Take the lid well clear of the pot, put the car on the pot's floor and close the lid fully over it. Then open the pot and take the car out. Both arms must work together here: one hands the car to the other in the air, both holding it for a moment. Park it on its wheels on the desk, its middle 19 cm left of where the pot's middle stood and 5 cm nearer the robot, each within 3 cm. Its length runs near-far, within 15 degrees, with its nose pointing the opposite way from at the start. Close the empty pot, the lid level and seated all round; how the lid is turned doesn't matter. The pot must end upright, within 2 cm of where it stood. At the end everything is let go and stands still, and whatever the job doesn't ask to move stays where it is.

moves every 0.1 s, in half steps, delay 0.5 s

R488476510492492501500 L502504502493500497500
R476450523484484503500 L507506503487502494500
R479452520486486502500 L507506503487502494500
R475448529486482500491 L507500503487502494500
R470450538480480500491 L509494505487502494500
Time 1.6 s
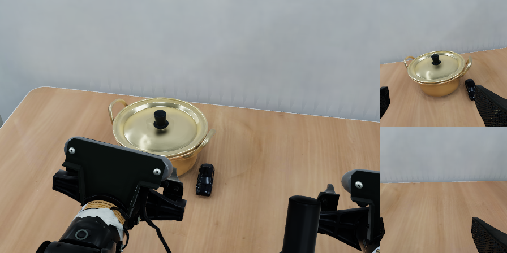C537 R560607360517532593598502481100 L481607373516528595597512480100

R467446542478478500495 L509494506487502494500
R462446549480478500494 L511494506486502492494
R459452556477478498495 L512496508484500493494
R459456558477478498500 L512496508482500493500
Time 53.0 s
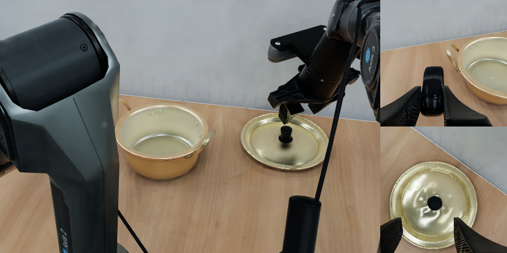C537 R548622424484592535592501540059 L447618406517554583597506476026

R504502509 L471558509496494499490
R504502509 L479540506496496499490
R503502508 L487534504
R503502506 L492532503
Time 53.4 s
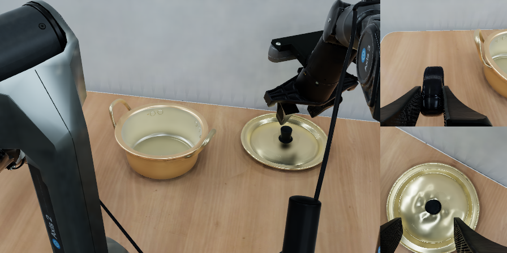C537 R548623425484592535594503535059 L441625407515557581598499482026

L494532503
L496528503
L498524502
L500524502
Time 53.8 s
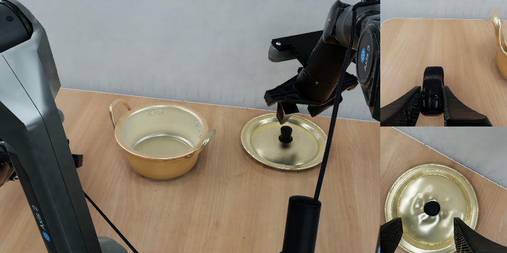C537 R548624426485592536594502534059 L438633408514558580599498485026

L502524502
L504524501
L504516499
L506514499
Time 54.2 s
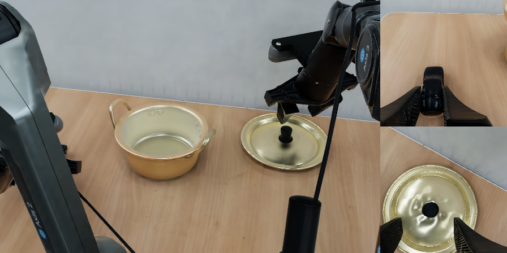C537 R548624426485592536594502534059 L437636409513559580599498485026

L506514497
L506512497
L506512497
L506514497
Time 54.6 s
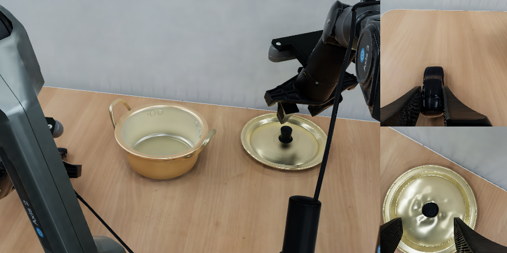C537 R548624426485592536594502534059 L437638409512558581599499486026

L506512497
L505512495
L505512495
L505510495
L503510495
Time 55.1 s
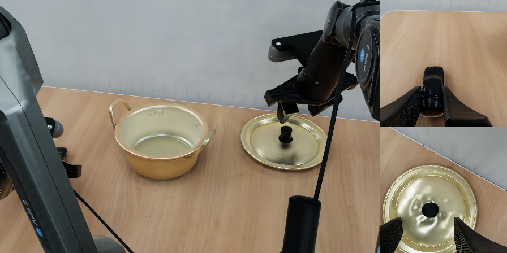C537 R548624426485592536594502534059 L437638409513557581599499486026

L503510493
L503510493
R494516511500500500494 L503506495496500501535
R488534522500500500494 L503502495496500501535
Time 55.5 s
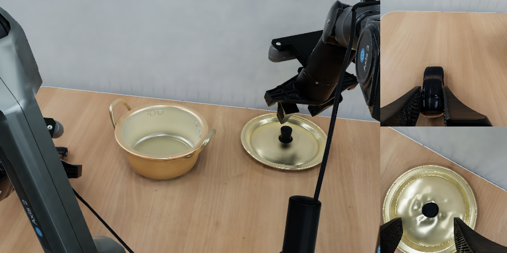C537 R548624426485592536594502534059 L437638410513557581599499485026

R484552527500500500490 L501502494496500501527
R486560525500500500492 L496488503504500501507
R491550518500500500494 L495480509508500501500
R495536509 L495478509508500501500
R499518504 L496478511508500501500
R498508500 L496478511508500501500
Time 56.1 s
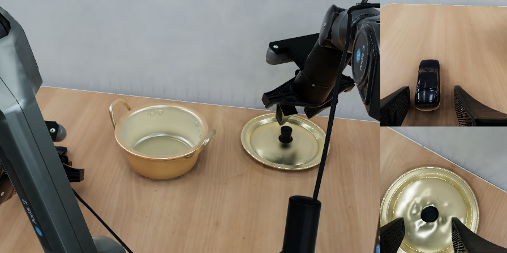C537 R547628429485592536594501534050 L438641408513561578599498485059

R497506496 L495478509508500501500
R497506494 L495480509508500501500
R497506494 L495482507506498501500
R497506494 L495486505
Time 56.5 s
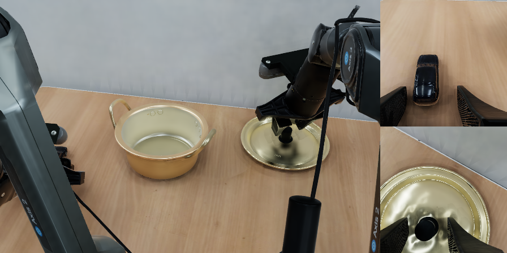C537 R546635431486592536594500534045 L438642408513561578599498485059

R497504494 L494492503
R497502496 L494496503
R500502498500500500460 L496498501
R500500500500500500460 L496498501
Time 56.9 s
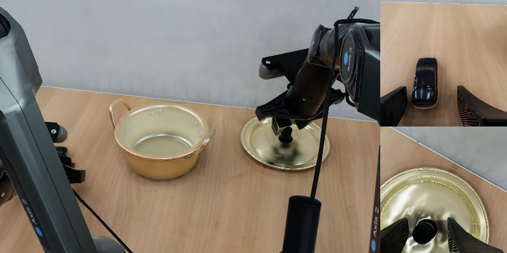C537 R546635431486592537594500534045 L439640408514560579599497485059

R500500500500500500470 L496498503
R500500500500500500479
R500500500500500500479
R500500500500500500479
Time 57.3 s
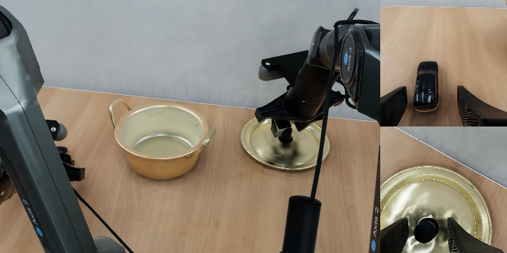C537 R546636431486592536594501534030 L438639408513559580599498485059

R498464500 L497472484
R498428498 L494444468502500500500
R491388497 L497418458508502499526
R486356500 L504406453511504496526
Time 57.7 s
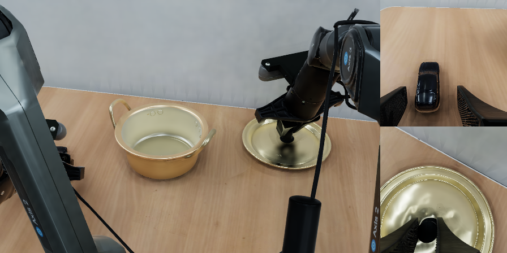C537 R546636431486592536594501534022 L438639409513559580599498486059

R477362498 L512426463511504494527
R472382493 L516450473509504494515
R469400487500500498490 L515470481507504495507
R480432489 L514486485503504495500
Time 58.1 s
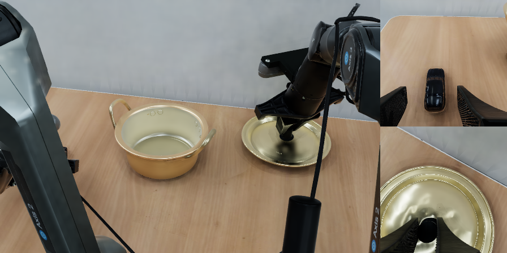C537 R545630430485593534594503535022 L435630406511556582599500487072

R463448486500498498490 L513498492
R444458483502494500490 L511508494
R430458482502494500490 L511510494
R449464487 L509510494
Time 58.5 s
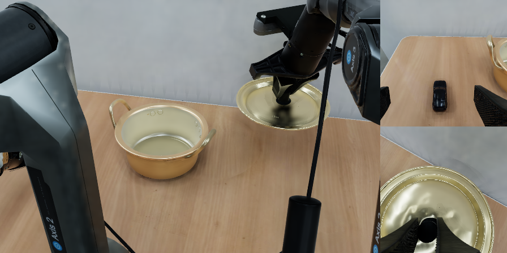C537 R540611431485592535594502535022 L435618402511549587599500487099

R449470487504496499490 L509510494
R443476486504496499490 L509508496
R428478482504494497490 L506506497
R445480485504496499490 L504504497
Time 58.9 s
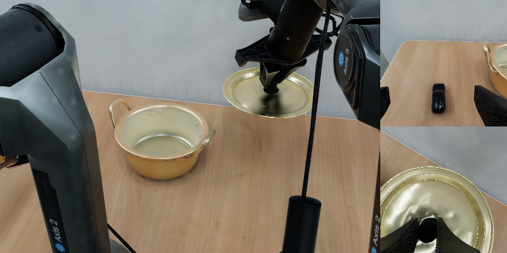C537 R531606429484593533592503539022 L435616401512547587599499487099

R443478488504496499490
R439480486504496499490
R429480486504494499490
R447484489
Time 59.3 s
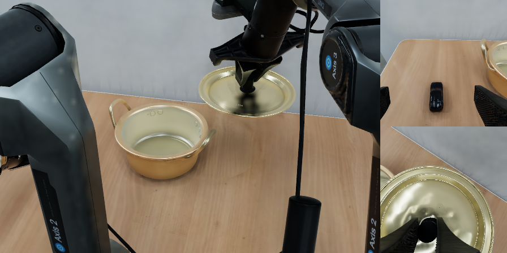C537 R521605426483593532591502542022 L436617401513548587599499486099

R445488487502496500490
R439492486502496498490
R429494486502496498490
R445494489
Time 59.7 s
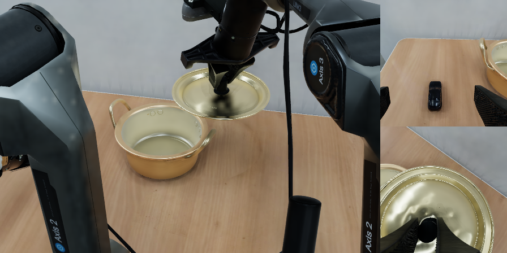C537 R509604424481593533589502546022 L436617401514548586599498485099

R450510491502496500490
R450522495502496498490
R457524499
R472534505
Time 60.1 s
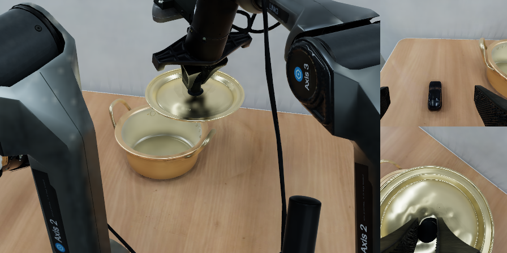C537 R498603421480592532587501550022 L436617401514548586599498485099

R486534511
R496532513
R502524512
R504520509
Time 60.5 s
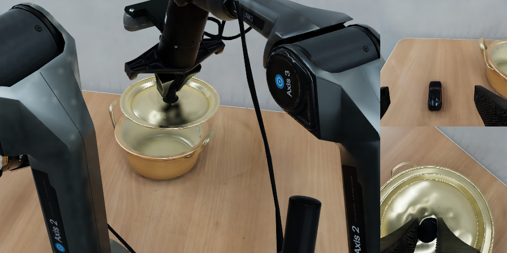C537 R489607419480593531585501553022 L436617401514548586599498485099

R504516509
R504516509
R504514509
R503514508
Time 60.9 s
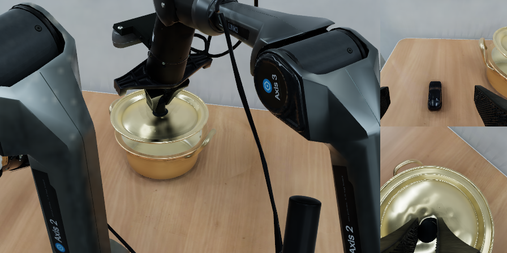C537 R486613419479593531584501554022 L436617401514548586599498485099

R503514508
R504512509
R503506508
R503504506
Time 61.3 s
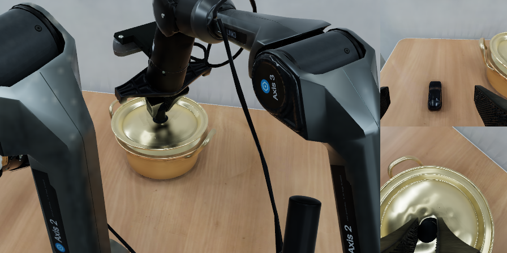C537 R486617419479593531584501553022 L436617401514548586599498485099

R505504503
R505504503
R505502503
R505500503
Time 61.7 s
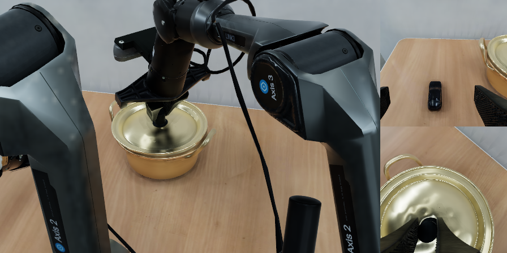C537 R486618420479592532585501553022 L436617401514548586599498485099

R505498503
R503498504
hold
hold
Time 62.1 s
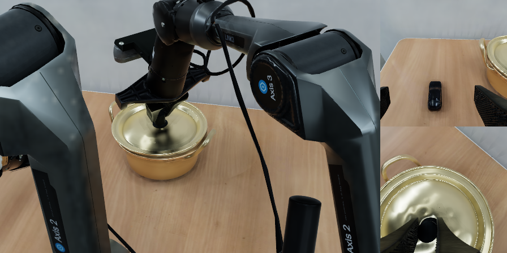C537 R486619420479593532585501553022 L436617401514548586599498485099

R502498502500500500534
R500498500500500502534
R500498500500500502526
R502500500500500500507
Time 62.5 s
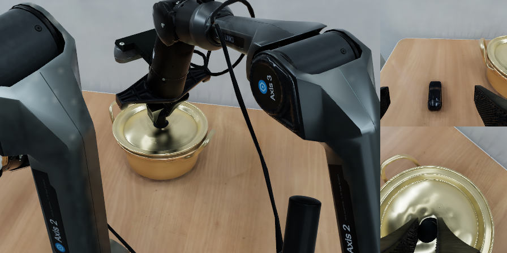C537 R486619420480593532585500553022 L436617401514548586599498485099

R502500500
hold
hold
R505470493
